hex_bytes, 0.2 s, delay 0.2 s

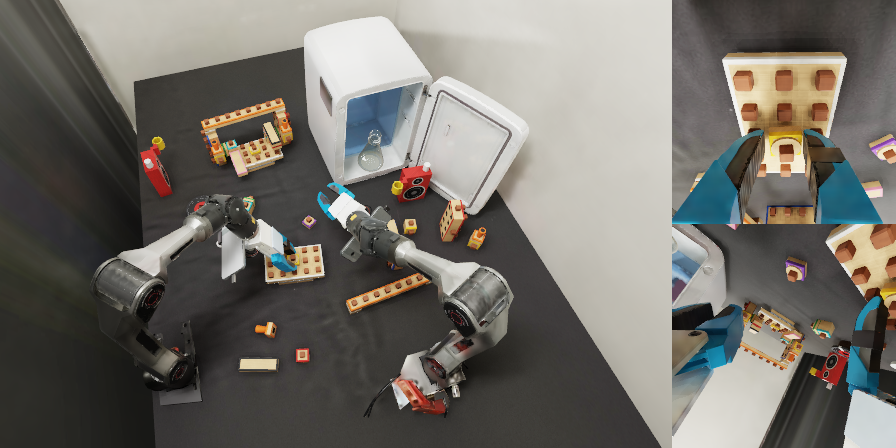R -9 896 632, -31 60 73, -66 42 -63, 21. L -108 976 466, 34 94 2, -12 2 99, 34. Camera 1030, 1 86 51, 100 -1 0

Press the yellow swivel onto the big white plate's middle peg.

800800800800800800DA17FE80580080D7F77F1BE5
